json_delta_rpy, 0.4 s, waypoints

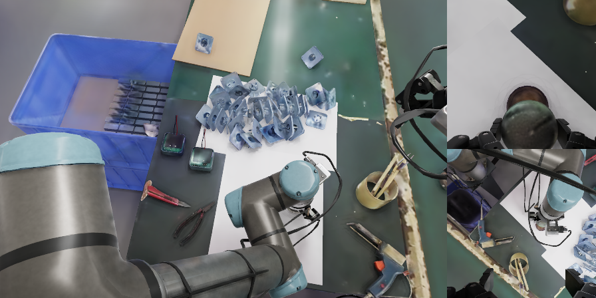R 387 -312 477, 4 -2 -100, 72 70 1, 87. L 416 -206 41, 17 -17 -97, -71 -71 0, 68. Camera 126 -41 902, 44 7 -89, 15 -99 0

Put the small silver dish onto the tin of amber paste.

{"right": {"grip": 1.00}, "left": {"position": {"x": 11.1, "y": -10.7, "z": -13.9}, "rotation": {"roll": -0.1, "pitch": 0.0, "yaw": 0.1}, "grip": 0.32}}
